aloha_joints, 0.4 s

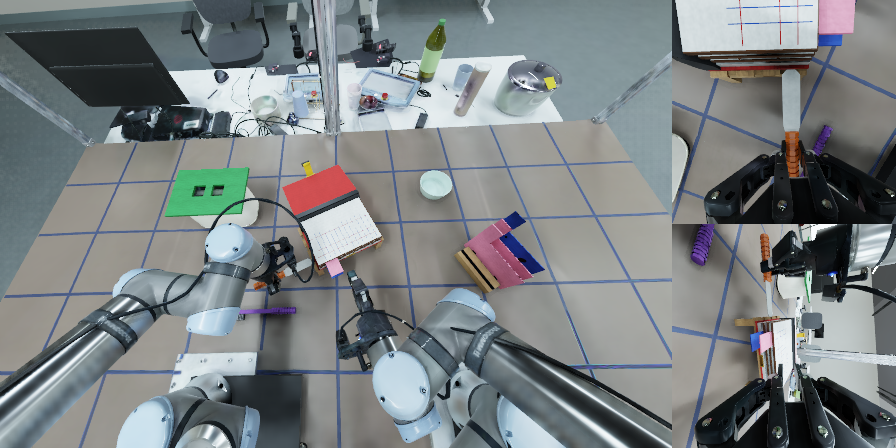R joints 131 -101 135 -12 109 98, 306 -52 196, 87 31 -37, 35 13 93, 22. L joints -100 -83 -134 -53 89 57, 332 181 109, 0 0 -100, -91 -41 0, 21. Camera 181 -34 810, 42 3 -91, -2 -100 -5
[-1.741, -1.449, -2.341, -0.921, 1.560, 0.992, 0.24, 2.281, -1.759, 2.354, -0.210, 1.902, 1.706, 0.25]

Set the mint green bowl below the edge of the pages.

[-1.741, -1.449, -2.341, -0.921, 1.560, 0.992, 0.00, 2.218, -1.802, 2.357, -0.177, 1.845, 1.679, 0.25]
